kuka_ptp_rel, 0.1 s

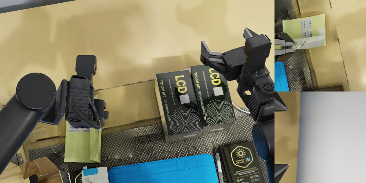R joints 0 -8 -1 -116 -9 41 6, 563 -227 256, 94 15 -29, 15 -99 -3, 107. L joints -56 31 -71 -73 135 61 67, 432 118 118, -1 -9 -100, -20 -98 9, 9. Camera 166 54 1139, 31 -5 -95, -17 -98 0

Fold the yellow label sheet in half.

L: PTP_REL {A1 -0.07, A2 0.49, A3 0.08, A4 0.94, A5 -1.39, A6 0.93, A7 -1.69}
L: GRIP(0.0)
